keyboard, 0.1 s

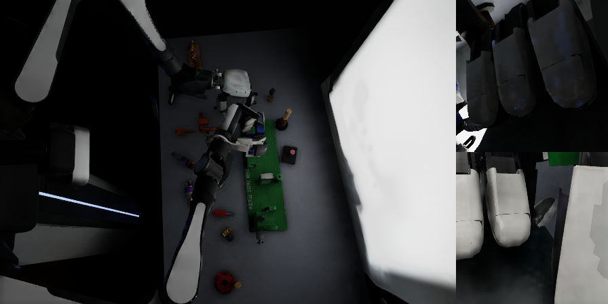R 103 768 302, 67 74 3, 5 -1 -100, 22, tips 34 96 68, 35 47 74, 22 72 5, 35 72 -11, 50 70 -24. L 33 837 415, 23 71 -67, 97 -9 23, 52, tips 35 -110 74, 37 -33 76, 19 -71 12, 34 -70 -2, 41 -78 -26. Camera 866, 0 96 29, 100 0 0

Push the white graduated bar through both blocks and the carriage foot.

R> x22 L> s3 x2
